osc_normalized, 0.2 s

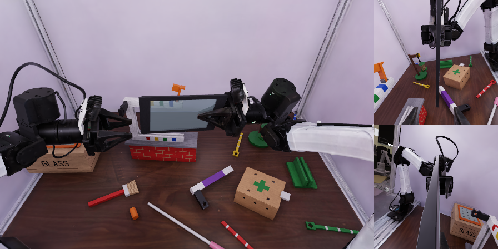R 261 -49 347, -21 97 12, 95 17 28, 4. L 236 138 323, 20 -97 -11, -95 -17 -27, 38. Camera -158 -20 663, 77 2 -64, 2 -100 -1

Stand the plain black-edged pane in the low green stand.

[-0.004, 0.000, 0.004, 0.000, 0.000, 0.000, 1.00, 0.000, 0.000, 0.000, 0.000, 0.000, 0.000, 0.17]
